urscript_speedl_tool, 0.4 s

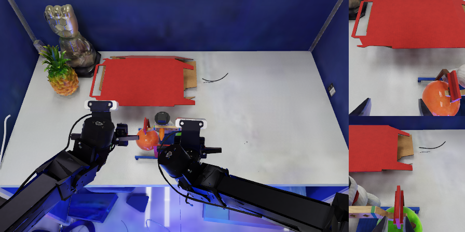R 44 674 354, 4 41 91, 100 -1 -4, 14. L -171 635 357, 4 59 81, 100 -1 -4, 43. Camera 846, 0 85 52, 100 0 0

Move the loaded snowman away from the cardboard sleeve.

speedl(in_tool([0.034, 0.030, -0.087, 0.17, 0.00, -0.08]), a=5) # right
rq_move(213) # right
speedl(in_tool([0.000, 0.000, 0.000, 0.00, 0.00, 0.00]), a=5) # left
rq_move(129) # left
